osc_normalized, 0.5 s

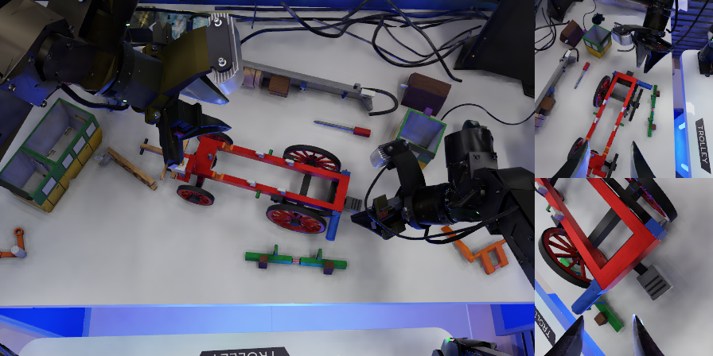R 243 -196 99, 15 64 -75, 45 -73 -52, 37. L 292 23 331, 6 -72 -70, -100 -8 0, 32. Camera -4 10 856, 38 -7 -92, -4 -100 6

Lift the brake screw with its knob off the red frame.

[0.044, -0.038, -0.038, -0.037, -0.260, 0.260, 0.14, 0.106, 0.301, -0.160, 0.011, 0.008, 0.361, 0.28]
